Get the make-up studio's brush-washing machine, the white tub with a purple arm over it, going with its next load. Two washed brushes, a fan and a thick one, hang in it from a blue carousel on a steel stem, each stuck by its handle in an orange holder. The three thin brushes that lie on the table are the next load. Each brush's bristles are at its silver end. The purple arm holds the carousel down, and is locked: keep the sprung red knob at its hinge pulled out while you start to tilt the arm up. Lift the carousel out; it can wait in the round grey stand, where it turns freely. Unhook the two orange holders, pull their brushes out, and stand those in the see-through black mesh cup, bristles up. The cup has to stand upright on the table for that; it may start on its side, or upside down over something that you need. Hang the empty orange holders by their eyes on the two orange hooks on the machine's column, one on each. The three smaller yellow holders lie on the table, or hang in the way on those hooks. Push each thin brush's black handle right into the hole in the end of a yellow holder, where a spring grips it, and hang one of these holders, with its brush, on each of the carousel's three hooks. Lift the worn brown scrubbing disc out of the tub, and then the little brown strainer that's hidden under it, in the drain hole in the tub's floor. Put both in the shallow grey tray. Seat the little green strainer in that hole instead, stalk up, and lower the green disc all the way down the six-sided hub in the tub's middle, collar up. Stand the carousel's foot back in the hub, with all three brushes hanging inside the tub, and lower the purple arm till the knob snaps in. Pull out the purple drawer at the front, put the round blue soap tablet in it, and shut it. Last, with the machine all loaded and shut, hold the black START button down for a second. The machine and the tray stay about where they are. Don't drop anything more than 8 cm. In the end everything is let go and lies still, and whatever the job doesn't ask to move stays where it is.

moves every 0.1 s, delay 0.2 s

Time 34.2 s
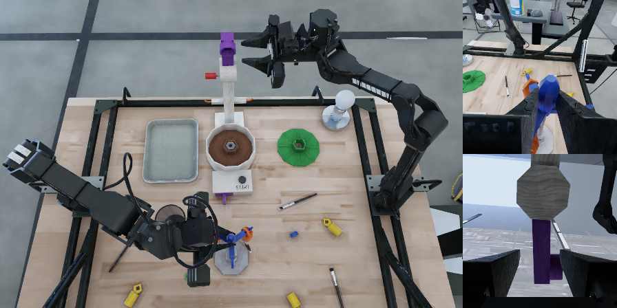C565 R506663397400499497503508400048 L500683285589545505505501400018

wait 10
L500502500
L499503500
L500506500
L500506500
L500505500
L500505500
L500505500
L500504500
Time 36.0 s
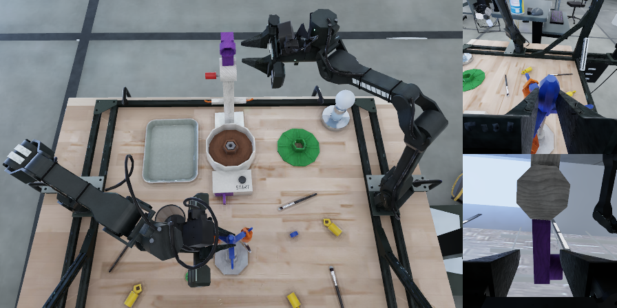C565 R506663397400499497503508400048 L500686285589545505505501400018

L499505500
L500505499
L500505499
L500505500
L500506500
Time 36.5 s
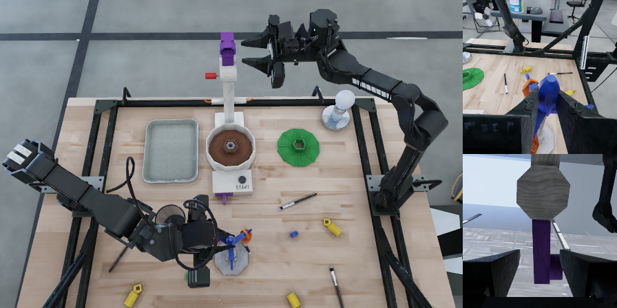C565 R506663397400499497503508400048 L500688284589545505505501400018

L500505500
L500505500
L500506500
L500505500
L500506500
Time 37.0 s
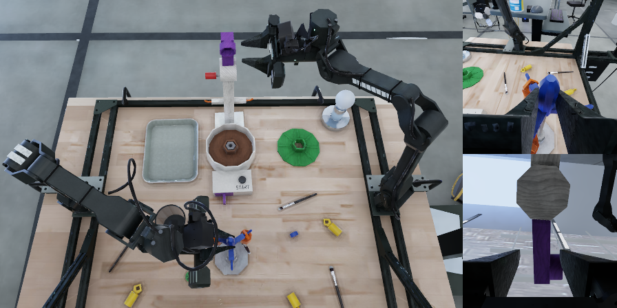C565 R506663397400499497503508400048 L500690284589545505505501400018

L500506500
L500506500
L500505500
L500505500
L500506500
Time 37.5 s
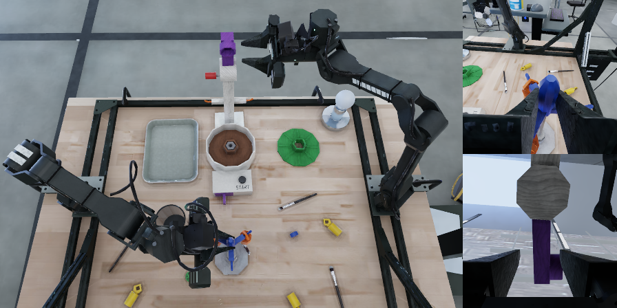C565 R506663397400499497503508400048 L500693285589545505505501400018

L500506500
L500507500
L500505500
hold
L500500500
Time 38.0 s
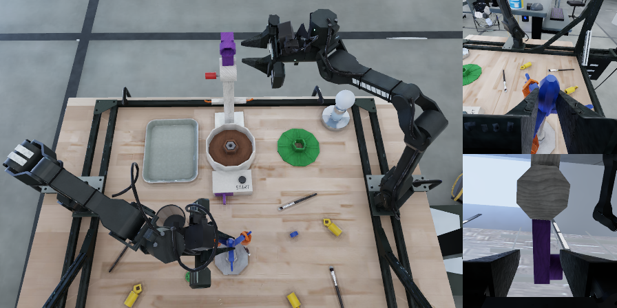C565 R506663397400499497503508400048 L500695285590544505505501400018

hold
hold
hold
hold
L500500500500500500521
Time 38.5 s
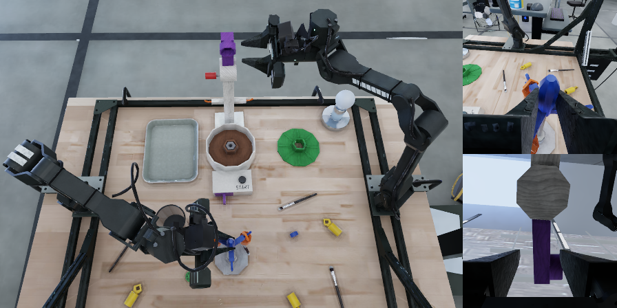C565 R506663397400499497503508400048 L500695285589544505505501400018

L500500500500500500521
L500500500500500500518
hold
hold
hold
hold
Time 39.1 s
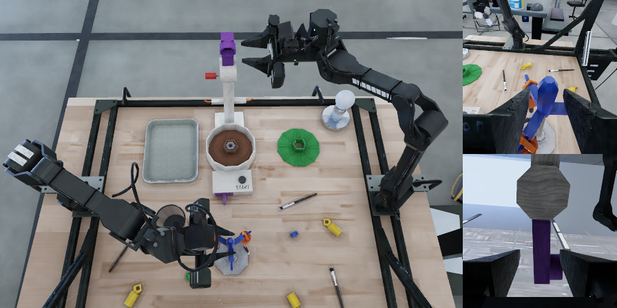C565 R506663397400499497503508400048 L500694285590544505505501400037

L492489500
L484478499
L480472499
L481473500
L489484500
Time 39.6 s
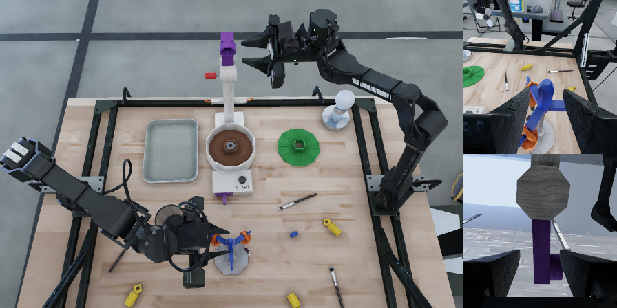C565 R506663397400499497503508400048 L496689284590544505505501400037

L496495500
hold
hold
hold
hold
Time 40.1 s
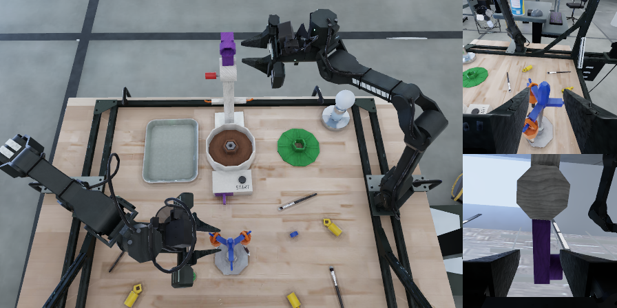C565 R506663397400499497503508400048 L492683284590544505505501400037

L500504522497494503500
L498511566493482508500
L494512577491479509500
L494508543495488505500
L497502508498498501500
L500500498
hold
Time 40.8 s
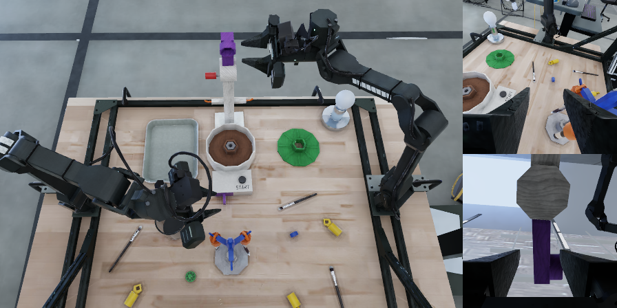C565 R506663397400499497503508400048 L491687306583553519527493404037

hold
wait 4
L503505506500498502500
L514518522499491506500
L525534546496483511500
L530550568493475515500
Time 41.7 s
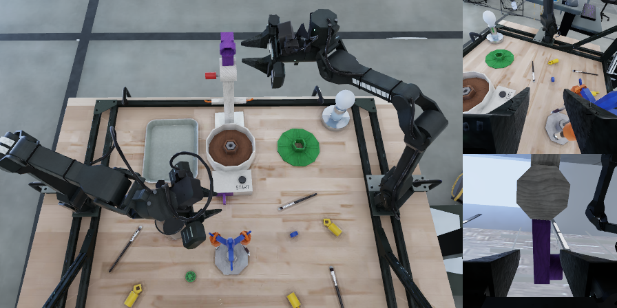C565 R506663397400499497503508400048 L492688308581554521528494404037

L526561587491470517500
L516568596490467517500
L504570597489467516500
L493564589490469514500
L487552570491475511500
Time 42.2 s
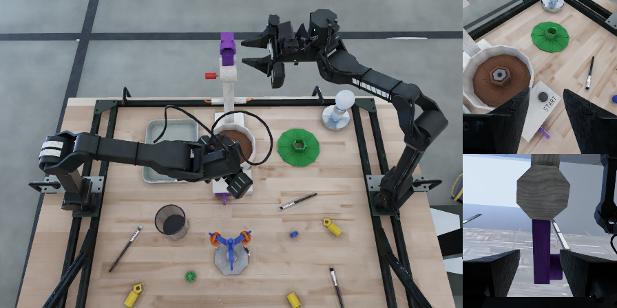C565 R506663397400499497503508400048 L502716347548577543570496429037

L489533542494484507500
L496514516498494503500
L500502503
hold
hold
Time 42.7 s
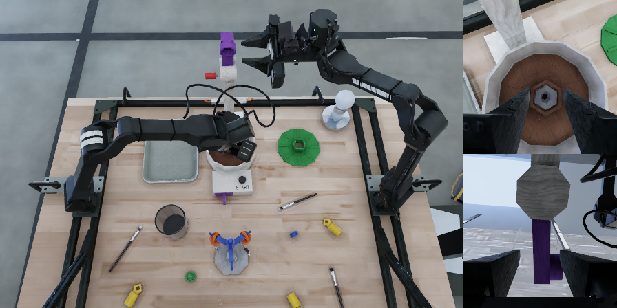C565 R506663397400499497503508400048 L498735371523586545589501454037

hold
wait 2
L500503499500500500521
L499507499500500500521
L499509500499500500512
L500508499
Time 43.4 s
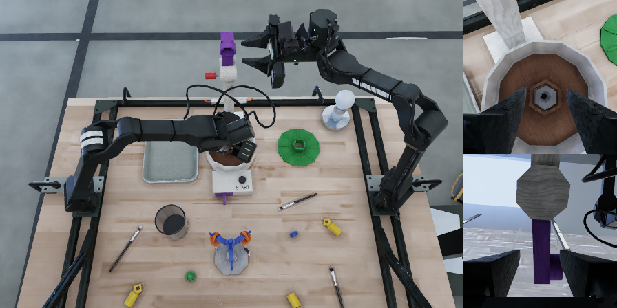C565 R506663397400499497503508400048 L498735371523586546589501454051

L500507499
L499507500
L499505500
L499505500
L500505500
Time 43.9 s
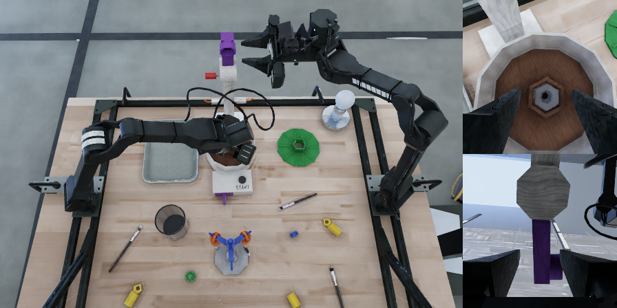C565 R506663397400499497503508400048 L498739371523586545589500454057

L500506500
L500505500
L500506500
L500506500
L500505500
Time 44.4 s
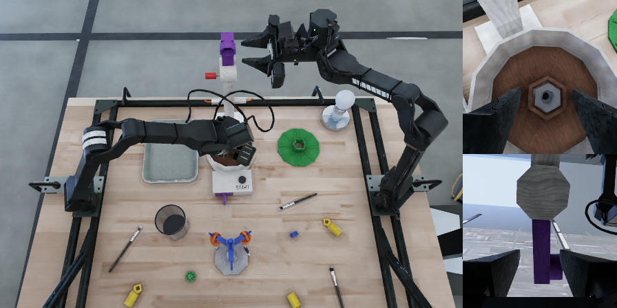C565 R506663397400499497503508400048 L498741371523586545589500454057

L500505500
L499506500
L499505500
L500503500
hold
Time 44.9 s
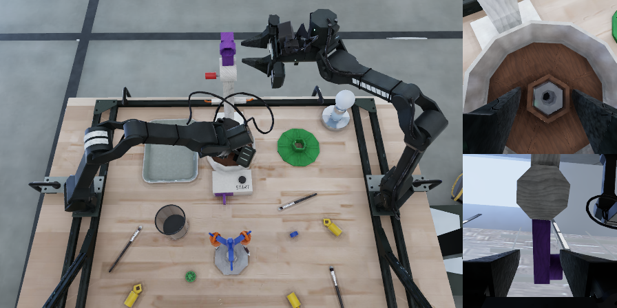C565 R506663397400499497503508400048 L498743371523586545589500454057

hold
hold
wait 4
L499500500500500501460
L499501500500500501460
L500500500500500500460
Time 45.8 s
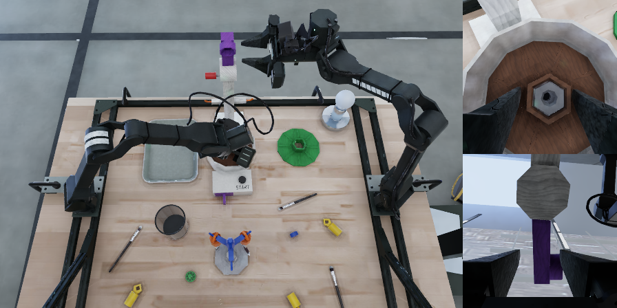C565 R506663397400499497503508400048 L498744370523586545589500454051

L500500500500500500460
L500500500500500500460
L500500500500500500460
L500488500
L499476500
L500468500
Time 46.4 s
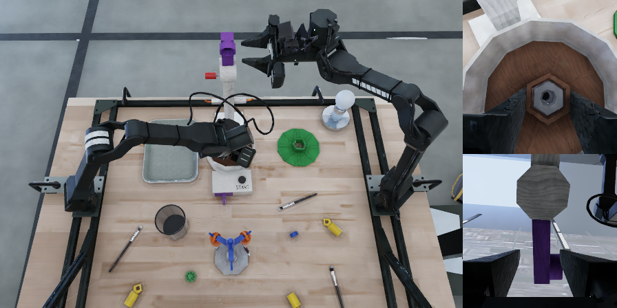C565 R506663397400499497503508400048 L498744370523586545589501454041

L500469500
L500482500
L500493500
hold
hold
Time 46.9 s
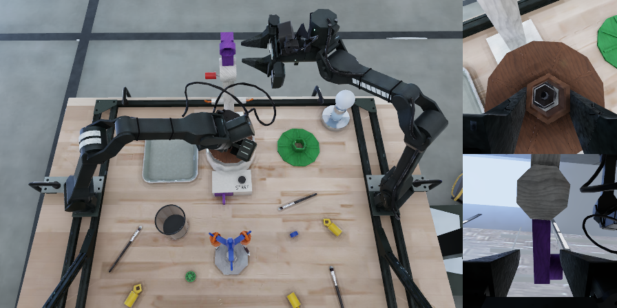C565 R506663397400499497503508400048 L498732370523586545589501454041

hold
L495498500
L481496501500496501490
L462492502500492501490
L446490502500489501490
L437491500500488501490
L434494498500488502490
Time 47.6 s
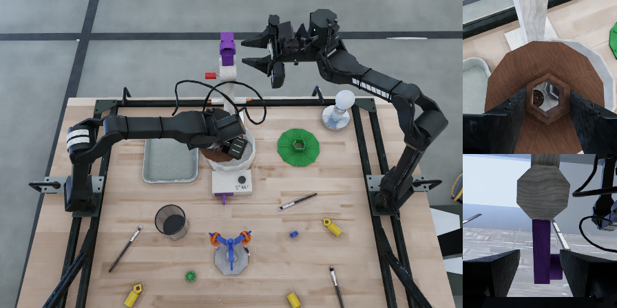C565 R506663397400499497503508400048 L488730371519587546591502460041

L438498497500489502490
L450501497500491501490
L468501498500494500490
L487500498
L498500499
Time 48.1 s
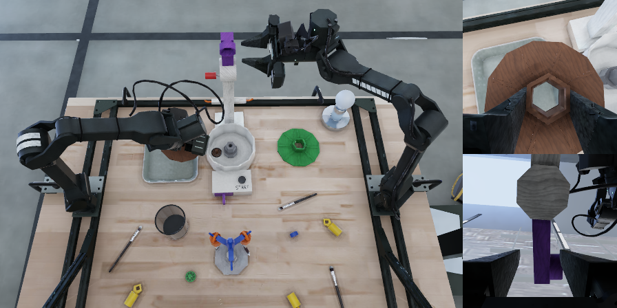C565 R506663397400499497503508400048 L459727370508587549597504477041

L500500500
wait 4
L495511506500496500490
L482534518500486499490
L468552525500478499490
L469546520501481499490
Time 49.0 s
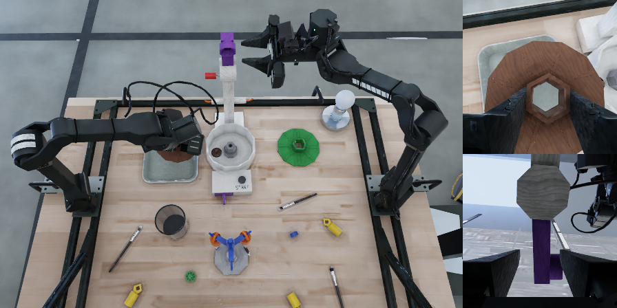C565 R506663397400499497503508400048 L456731371506587549598503482042

L484522509501491499490
L497504502
hold
hold
hold
